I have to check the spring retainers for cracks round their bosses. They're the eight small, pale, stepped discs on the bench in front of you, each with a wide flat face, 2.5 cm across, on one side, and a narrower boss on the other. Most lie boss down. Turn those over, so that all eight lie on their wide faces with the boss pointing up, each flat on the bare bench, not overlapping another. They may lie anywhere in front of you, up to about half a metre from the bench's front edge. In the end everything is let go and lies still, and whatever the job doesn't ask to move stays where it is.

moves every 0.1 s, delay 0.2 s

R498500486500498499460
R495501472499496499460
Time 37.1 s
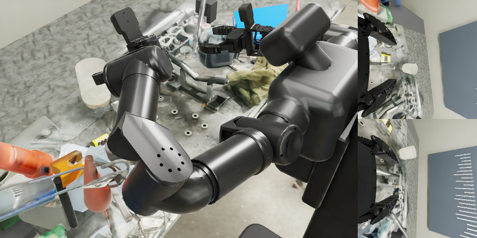C545 R516699549416526547549500587106e619730485 L450668461445558560574500568105e487633340

R493502462499494499460
R494504461499493498460e509499498
R495504465499494498467e510499502
R497506471500496498478
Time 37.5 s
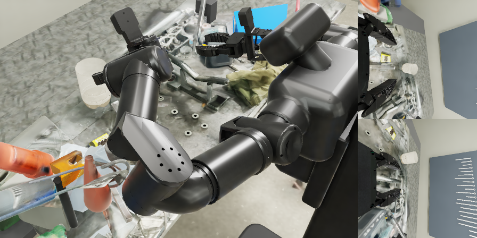C545 R514700536413528540542500591060e620730484 L450668461445558560574500568105e487633340

R496509466499494498489
R496509466499494498500
R498511468499495498500e522496501
R498515465499494498500e530494505
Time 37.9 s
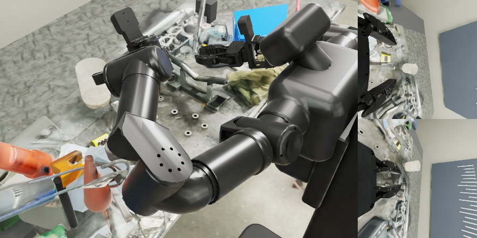C545 R513703524411531534536500593038e625729483 L450668461445558560574500568105e487633340

R499517472500495498500
R499521470499494498500
R501525469499494497500
R502525472499494497500e530487510
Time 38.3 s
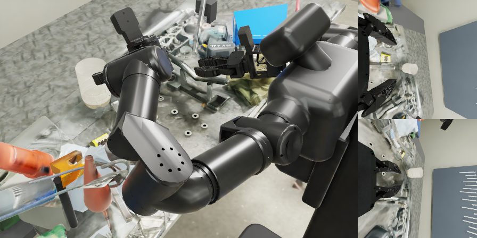C545 R512707512409532528530500596038e635727485 L450668461445558560574500568105e487633340

R502527474499494497500e532484514
R504532477499494497500
R504532479499495497500
R506534481499495496500
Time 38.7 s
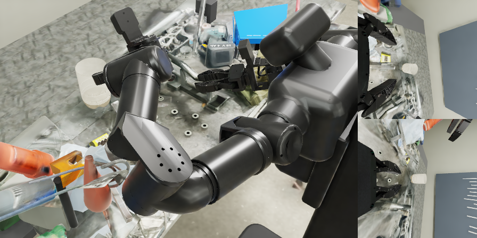C545 R513717502408534521522500598038e647721488 L450668461445558560574500568105e487633340

R506536482499494497500
R507534486499494497500
R508534489499495497500
R507530493500496497500
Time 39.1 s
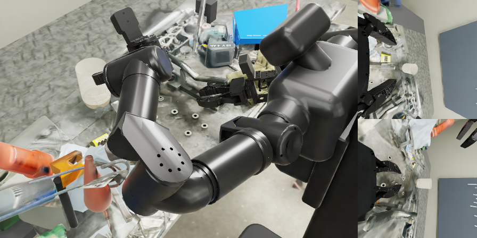C545 R515729496408537513515500599038e656716490 L450668461445558560574500568105e487633340

R507529494499496497500e509490510
R505522495500497498500e507492509
R504516497
R503512497499498499500
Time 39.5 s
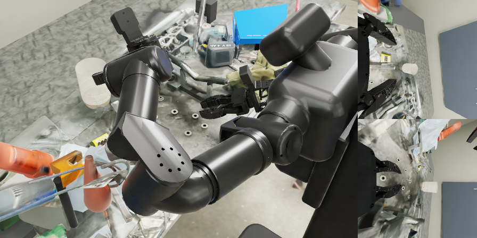C545 R517739494409539509510500599038e660712492 L450668461445558560574500568105e487633340

R503511498500498499500
R503511500500498499500
R503509498
R503510499
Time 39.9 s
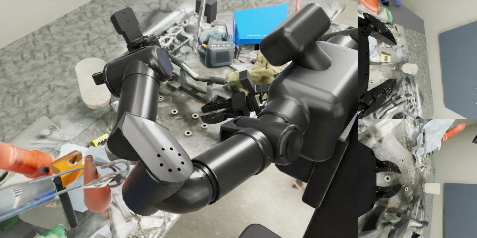C545 R518743493409540507507500600038e661711494 L450668461445558560574500568105e487633340

R503509499500499499500
R502509499
R501506500500498499500
R501504499
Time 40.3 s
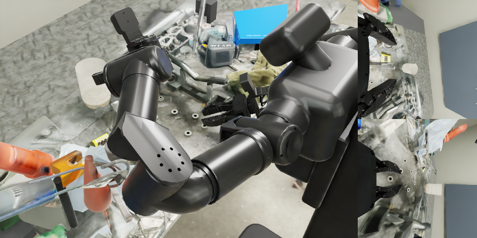C545 R518746493409541506506501600038e662710494 L450668461445558560574500568105e487633340

hold
hold
hold
R502502500
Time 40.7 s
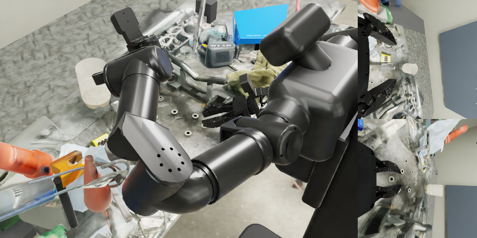C545 R519747493409541504505501600038e662710494 L450668461445558560574500568105e487633340

R504504500
R506506500
R506507500
R506506499
R506506499
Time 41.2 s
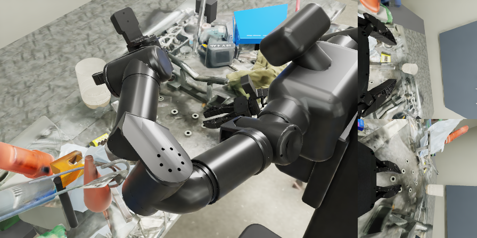C545 R520749493409541504505501600038e663709494 L450668461445558560574500568105e487633340

R502507499
R498507500
R497504499
R497503499
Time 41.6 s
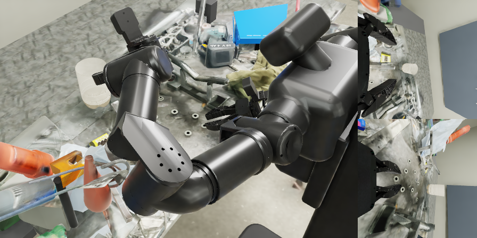C545 R521751493409542504505500600038e664708494 L450668461445558560574500568105e487633340

R496505499
R497504499
R497503499
R496504499
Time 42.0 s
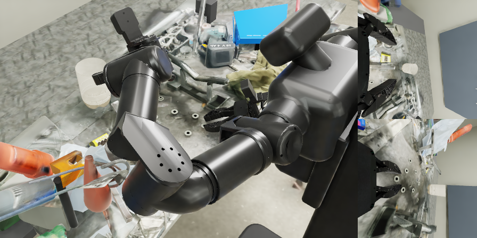C545 R520753493409542504505500600038e663709494 L450668461445558560574500568105e487633340

R497503499
R497504499
R496506499
R497506499
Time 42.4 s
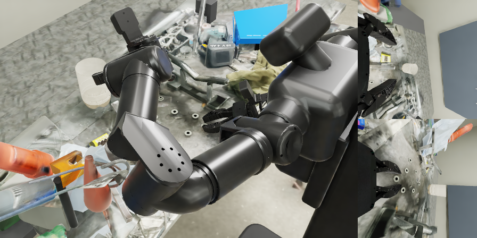C545 R519754493409541504505500600038e662710493 L450668461445558560574500568105e487633340

R500500500500500500500
R500500500
hold
hold
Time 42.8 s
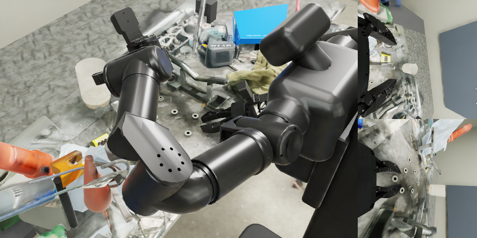C545 R518754493409540504505500600038e661711493 L450668461445558560574500568105e487633340

R500501499500500500474
R500501499500500500474
R500501500500500500481
R500501500500500500489
R500501500500500500489
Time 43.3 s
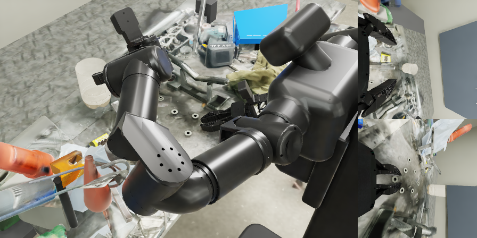C545 R518754493409540504505500600024e660711494 L450668461445558560574500568105e487633340

R500501500500500500489
R500494500500500495490
R500487500499500490490
R498479500504497489490
R495473502510494490490
R494478503508496496490
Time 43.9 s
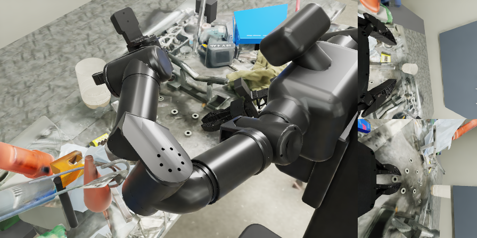C545 R519753492415553503503499600024e657713496 L450668461445558560574500568105e487633340

R493485501503498501490
R498496498
R498496499
R499496498
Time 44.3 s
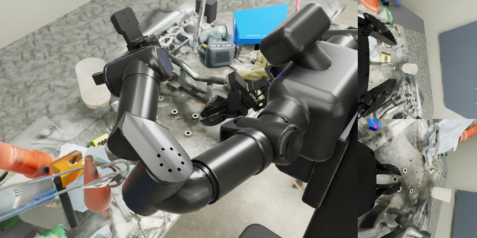C545 R518748494418557504499492600024e651716500 L450668461445558560574500568105e487633340

R499496499
R499497499
hold
hold
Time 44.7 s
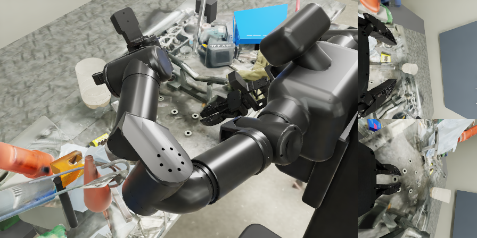C545 R518747493417556504499492600024e651714503 L450668461445558560574500568105e487633340

R500499500519487500490
R500499500538474499490
R501502496545468497490
R501502495546468496490
R503503495546468496490
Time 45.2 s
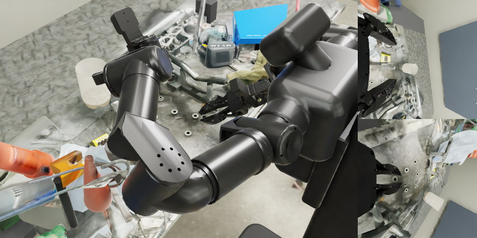C545 R517746494416554504472451582024e646706518 L450668461445558560574500568105e487633340

R503503495545468496490
R504507498547468495490
R504507500549468496490
R505508501551467496490
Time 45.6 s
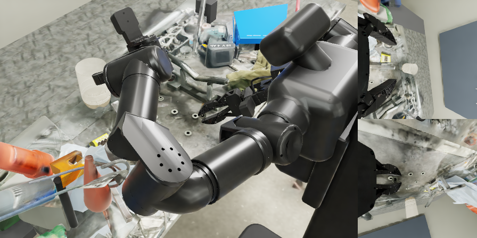C545 R516745493416554503447417520024e637693534 L450668461445558560574500568105e487633340

R505508503552467495490
R503507506549469496490
R500503507546470497490
R500502507546471497490
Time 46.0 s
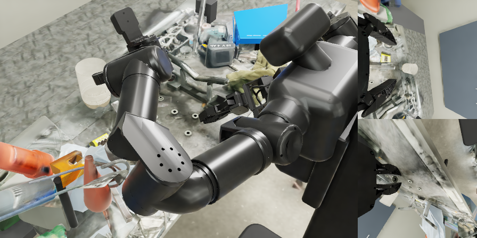C545 R517746491417556502455436438024e633685540 L450668461445558560574500568105e487633340

R499500506546471498490
R499506505531480499490
R499509503516490500490
R501512501509494499490
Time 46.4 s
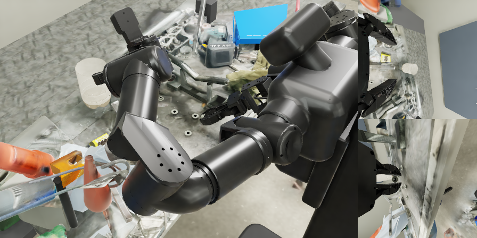C545 R517747493417556504487487402024e631680543 L450668461445558560574500568105e487633340

R501510501506496499490
R500508501504497500490
R500509500504497500490
R501509500503498499490
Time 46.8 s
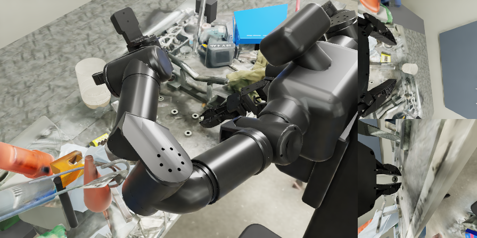C545 R517751493417556503494497400024e629680543 L450668461445558560574500568105e487633340

R502508500
R501506500
R501506500500500500514
R501504500500500500514
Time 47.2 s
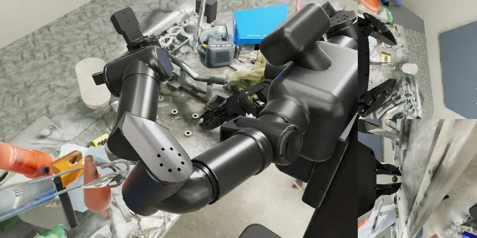C545 R517753493417556504495499400024e629681543 L450668461445558560574500568105e487633340

R502504500500500499511
R501502500500500500505
R501502500
R501502500
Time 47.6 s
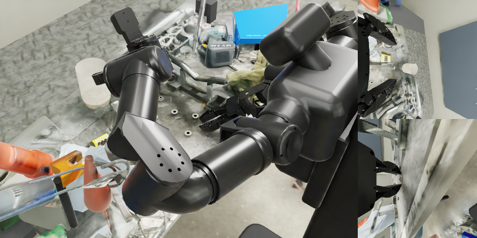C545 R517754493417556504495500400036e629682543 L450668461445558560574500568105e487633340

R501502500
hold
hold
R499492498
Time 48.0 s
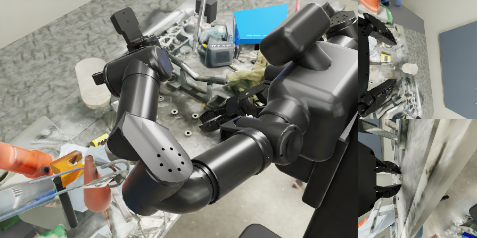C545 R517754493417556504495499400036e628682543 L450668461445558560574500568105e487633340

R496482497
R485479492500502500500
R479484489501504501500
R479487485500503502500
R488493491
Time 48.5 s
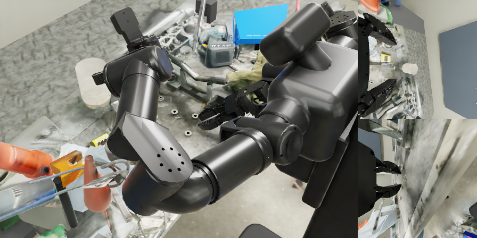C545 R513749490418557506492500400036e624683543 L450668461445558560574500568105e487633340

R490497494500502500500
R489499495
R489498493500501500500
R492498496
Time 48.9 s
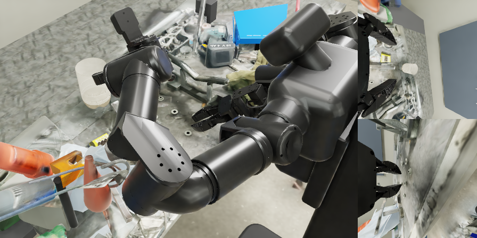C545 R508747486418556508489499401036e617686542 L450668461445558560574500568105e487633340

R493498496501502500500
R493499497
R493499495
R493499497500501501500
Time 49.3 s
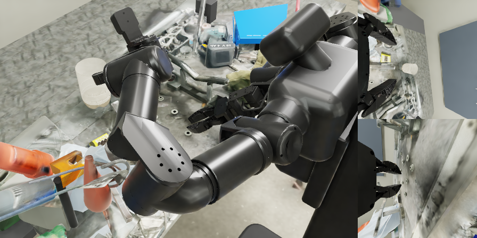C545 R506747484418557510487500401036e612688541 L450668461445558560574500568105e487633340

R495499498
R498499500
R499498501
R499498501
